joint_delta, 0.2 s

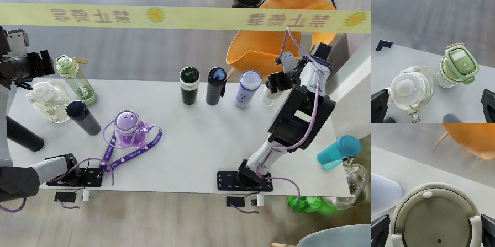R joints -30 99 74 -45 -22 -45, 369 -448 154, 48 17 -86, 33 -94 0, 88. L joints 14 64 76 -58 0 0, 289 382 328, 67 16 -72, 24 -97 0, 90. Camera -177 -99 926, 42 1 -91, 3 -100 0

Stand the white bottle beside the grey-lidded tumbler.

R465442516419496500501
